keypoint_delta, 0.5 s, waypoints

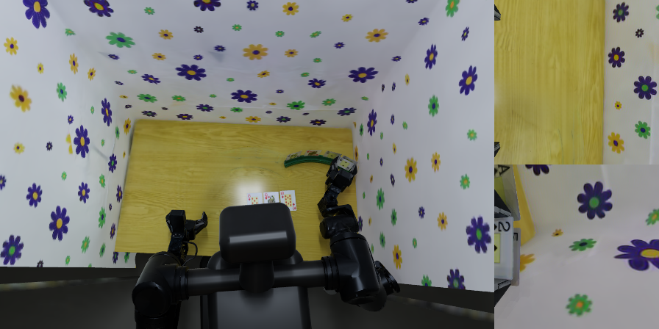R 387 1297 411, 48 27 84, 87 -1 -49, 62. L -226 1246 210, 6 60 79, 100 -2 -6, 107. Camera 1395, -1 95 30, 100 1 0

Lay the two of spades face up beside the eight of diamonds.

R372452435492571468478579467
